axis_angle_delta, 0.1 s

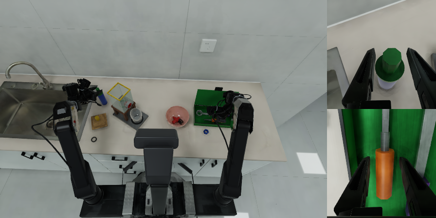R 415 -353 28, 3 26 -97, 100 -8 1, 33. L 555 389 150, 80 -42 -42, -46 -89 0, 40. Camera -95 -14 981, 52 -1 -85, 0 -100 1

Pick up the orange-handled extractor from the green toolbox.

right position: -0.1 0.1 -0.9; rotation: 0.13 0.90 -0.43 0.7; gripper: 3.2
left position: 0.0 0.0 0.0; gripper: 4.1
